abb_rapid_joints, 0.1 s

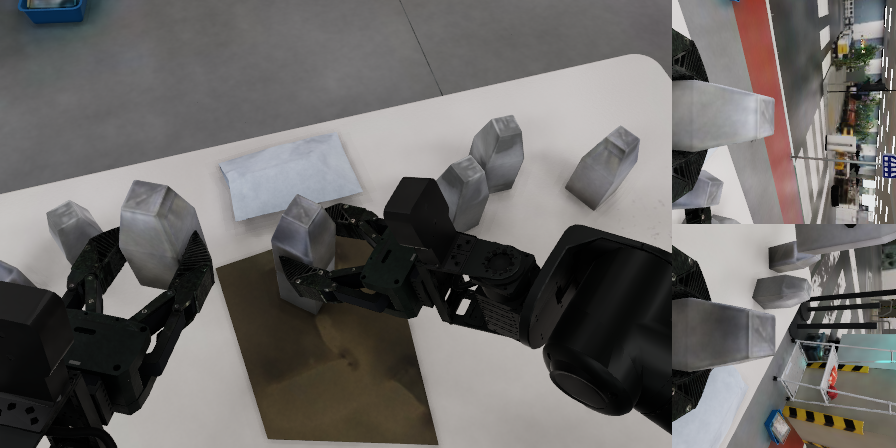R joints -27 -30 38 -100 -33 32 8, 567 -6 123, 64 65 -42, 71 -70 0, 49. L joints -13 46 -22 -128 53 33 17, 543 114 243, 85 -44 -28, -46 -89 0, 49. Camera 232 42 745, 48 -14 -87, -27 -96 0
T_ROB_R: MoveAbsJ [-26.8,-30.0,38.2,-100.1,-32.9,31.9,8.1], vmax, fine, tool0;
T_ROB_R: g_MoveTo 48.7;
T_ROB_L: MoveAbsJ [-12.8,46.0,-21.7,-127.5,52.9,33.0,17.4], vmax, fine, tool0;
T_ROB_L: g_MoveTo 48.6;

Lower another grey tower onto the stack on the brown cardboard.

T_ROB_R: g_MoveTo 38.3;
T_ROB_L: MoveAbsJ [-18.4,45.6,-24.2,-125.8,52.7,34.5,10.7], vmax, fine, tool0;
T_ROB_L: g_MoveTo 38.1;
